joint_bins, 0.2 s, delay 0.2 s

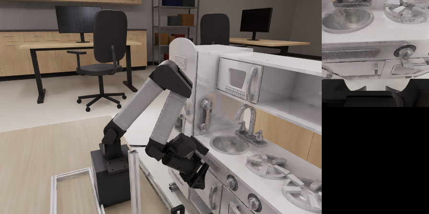R joints -34 131 19 72 -25 -19, 290 -126 170, 81 -4 -58, -5 -100 0, 49. Camera -117 -695 734, 38 86 -35, 92 -40 0

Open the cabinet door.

130 148 138 138 127 129 168
